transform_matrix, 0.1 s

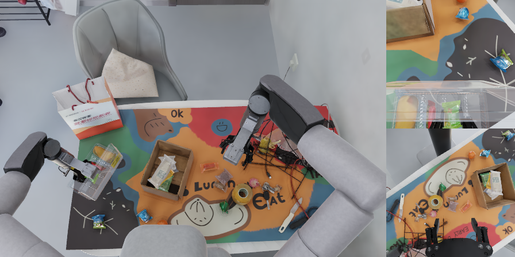R 372 -184 303, -28 20 -94, 56 83 0, 70. L 401 355 34, -13 -32 -94, -88 47 -4, 30. Camera 47 -30 1237, 42 -2 -91, -4 -100 1
right matrix: -0.777 0.563 -0.283 0.372 0.528 0.827 0.195 -0.184 0.344 0.002 -0.939 0.303; gripper: 0.070
left matrix: -0.452 -0.882 -0.131 0.401 -0.824 0.469 -0.318 0.355 0.342 -0.035 -0.939 0.034; gripper: 0.030

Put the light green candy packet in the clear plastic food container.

right matrix: -0.775 0.564 -0.284 0.372 0.529 0.826 0.197 -0.184 0.345 0.003 -0.938 0.303
left matrix: -0.445 -0.886 -0.131 0.400 -0.828 0.463 -0.318 0.354 0.342 -0.033 -0.939 0.028; gripper: 0.044
